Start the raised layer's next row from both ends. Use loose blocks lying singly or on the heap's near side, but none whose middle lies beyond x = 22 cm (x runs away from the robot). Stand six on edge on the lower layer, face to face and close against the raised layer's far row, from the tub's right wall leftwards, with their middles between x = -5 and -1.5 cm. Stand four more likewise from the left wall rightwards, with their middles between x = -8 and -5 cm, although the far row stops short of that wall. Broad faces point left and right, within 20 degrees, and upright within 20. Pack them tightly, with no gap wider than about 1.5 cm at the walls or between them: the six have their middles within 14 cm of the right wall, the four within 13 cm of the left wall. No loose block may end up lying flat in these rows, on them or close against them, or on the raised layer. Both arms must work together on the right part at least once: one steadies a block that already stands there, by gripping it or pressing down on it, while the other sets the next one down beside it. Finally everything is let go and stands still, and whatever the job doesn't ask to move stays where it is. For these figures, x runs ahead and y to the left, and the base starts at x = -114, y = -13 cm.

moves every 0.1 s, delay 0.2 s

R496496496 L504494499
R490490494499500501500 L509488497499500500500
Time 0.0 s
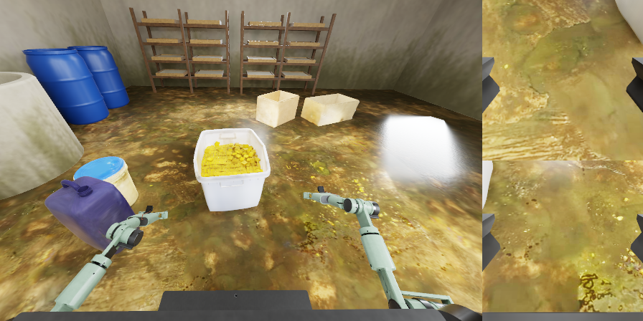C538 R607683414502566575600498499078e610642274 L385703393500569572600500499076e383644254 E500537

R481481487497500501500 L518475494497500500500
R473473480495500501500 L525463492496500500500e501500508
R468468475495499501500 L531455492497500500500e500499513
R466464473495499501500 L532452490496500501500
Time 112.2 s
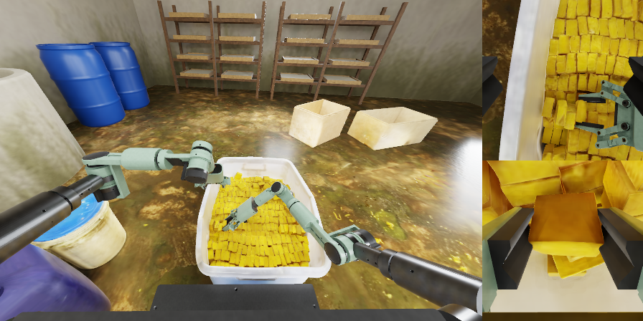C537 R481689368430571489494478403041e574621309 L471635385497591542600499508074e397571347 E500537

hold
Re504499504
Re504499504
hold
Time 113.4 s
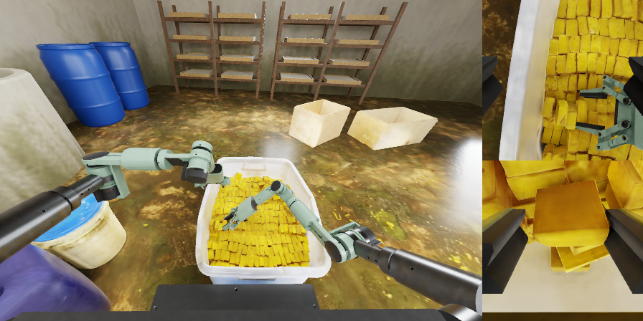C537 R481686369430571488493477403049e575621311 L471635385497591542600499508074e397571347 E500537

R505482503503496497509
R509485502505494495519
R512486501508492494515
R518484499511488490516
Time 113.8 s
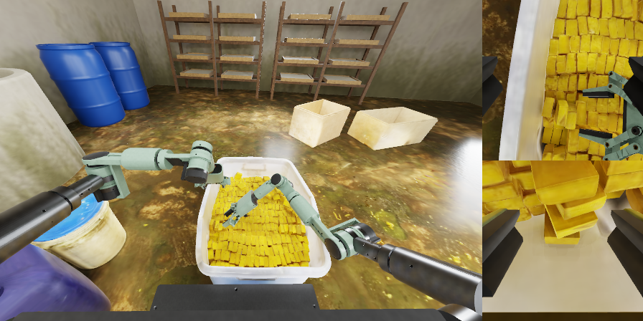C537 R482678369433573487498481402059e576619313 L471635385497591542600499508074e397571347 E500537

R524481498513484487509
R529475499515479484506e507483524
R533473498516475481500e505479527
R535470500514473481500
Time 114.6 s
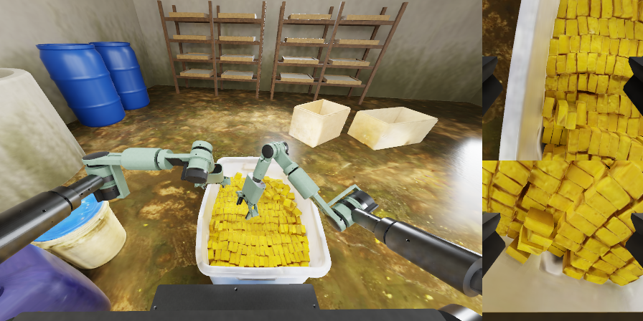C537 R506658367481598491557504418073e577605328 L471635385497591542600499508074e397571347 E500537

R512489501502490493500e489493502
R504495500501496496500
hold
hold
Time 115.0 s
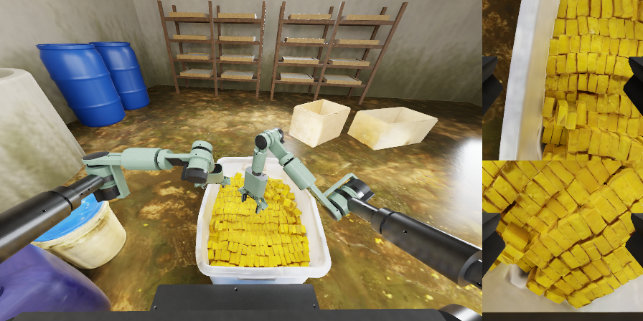C537 R513652368494600493571499430073e574600332 L471635385497591542600499508074e397571347 E500537

hold
hold
hold
hold
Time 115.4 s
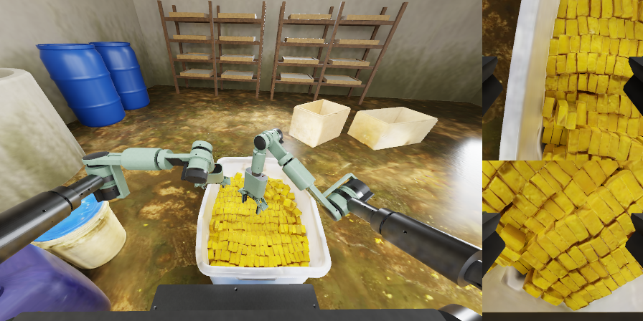C537 R513652368495600494571499430073e573600332 L471635385497591542600499508074e397571347 E500537

hold
hold
hold
hold
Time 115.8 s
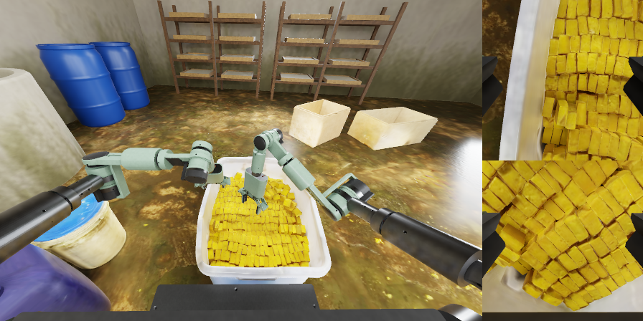C537 R513652368495600494571499430073e573600332 L471635385497591542600499508074e397571347 E500537

hold
hold
hold
hold
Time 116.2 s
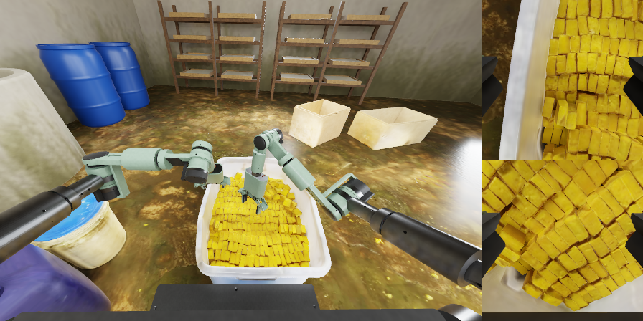C537 R513652368495600494571499430073e573600332 L471635385497591542600499508074e397571347 E500537

done
